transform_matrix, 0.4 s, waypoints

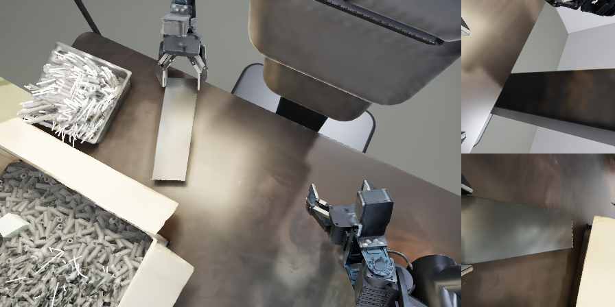R 6 -279 33, 73 26 -64, 35 -94 1, 76. L 92 122 118, -73 -42 -55, -50 87 0, 95. Camera 305 -7 849, -24 -11 -96, -44 90 0
right matrix: 0.596 0.345 0.725 0.006 0.226 -0.938 0.261 -0.279 0.771 0.008 -0.637 0.033; gripper: 0.076
left matrix: -0.472 -0.500 -0.726 0.092 -0.276 0.866 -0.417 0.122 0.837 0.004 -0.547 0.118; gripper: 0.095

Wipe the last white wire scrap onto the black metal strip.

right matrix: 0.594 0.346 0.726 0.006 0.224 -0.938 0.264 -0.275 0.772 0.006 -0.635 0.019; gripper: 0.034
left matrix: -0.473 -0.499 -0.726 0.092 -0.275 0.867 -0.416 0.122 0.837 0.003 -0.547 0.118; gripper: 0.096
